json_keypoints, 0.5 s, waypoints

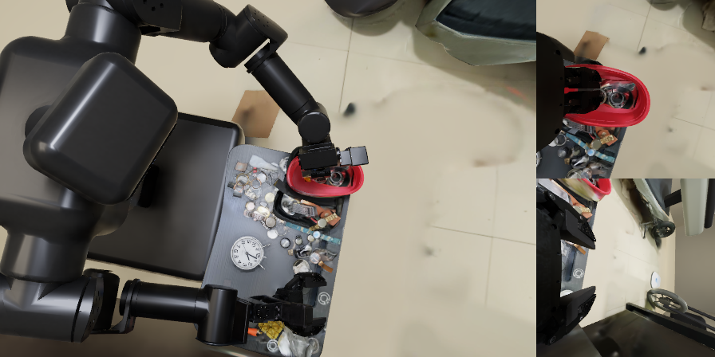R 484 -225 179, 80 13 -58, 16 -99 -1, 82. L 410 142 74, 13 5 -99, 31 -95 0, 5. Camera 295 -72 1277, -3 13 -99, 98 19 -1
{"right": {"points": [387.1, -241.1, 248.9, 475.5, -174.7, 179.5, 491.6, -275.8, 178.9]}, "left": {"points": [394.4, 136.8, 193.0, 413.8, 130.5, 74.1, 406.1, 154.4, 74.2]}}

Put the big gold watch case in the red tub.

{"left": {"points": [367.4, 132.8, 233.6, 388.1, 118.4, 114.5, 377.9, 157.2, 114.9]}}
